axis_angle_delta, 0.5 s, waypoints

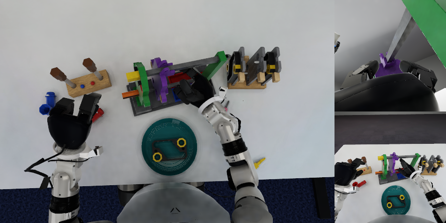R 362 -35 160, 25 65 72, 93 5 -36, 40, tips -14 56 126, -15 105 123, -48 41 56. L 287 184 189, 82 -29 -50, 38 -38 84, 35, tips 10 54 125, 11 98 132, 47 35 55. Camera 155 15 692, 20 -1 -98, -3 -100 1

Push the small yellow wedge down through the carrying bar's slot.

right position: -7.4 -1.7 2.6; rotation: -0.46 0.18 -0.87 9.6; gripper: 4.7; thumb: 0.0 0.1 0.0
left position: -2.1 11.1 -7.0; rotation: 0.51 0.82 0.26 34.9; gripper: 4.4; thumb: 0.0 -0.2 0.0; index: 0.0 0.1 0.0
